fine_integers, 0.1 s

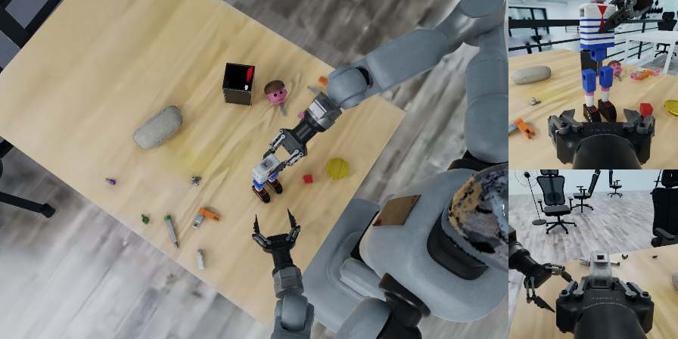R 385 28 231, 23 84 -49, 96 -27 -1, 34. L 316 98 99, 66 -65 -37, -71 -71 -1, 91. Camera 251 250 1356, 14 -18 -97, -82 -57 -1
38513,2809,23110,-18251,-13702,-10571,3396,31558,9819,9882,21199,-8832,14469,9115

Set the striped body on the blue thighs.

38491,2907,22514,-18330,-13776,-10538,0,31558,9819,9882,21199,-8832,14469,9146
